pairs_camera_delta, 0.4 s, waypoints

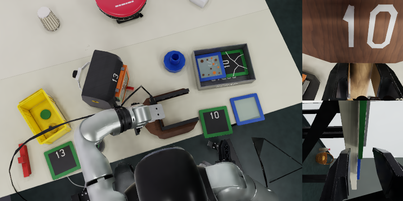R 258 152 942, -2 -97 25, 1 -25 -97, 28. L -46 77 930, -2 23 97, 28 94 -21, 22. Camera 955, 0 -24 -97

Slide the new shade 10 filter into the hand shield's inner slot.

R: position x=-9 y=-45 z=+9 rotation rx=+0.7 ry=-0.1 rz=-0.8 grip=+1 | L: position x=+0 y=+0 z=+0 rotation rx=+0.0 ry=+0.0 rz=+0.1 grip=-22
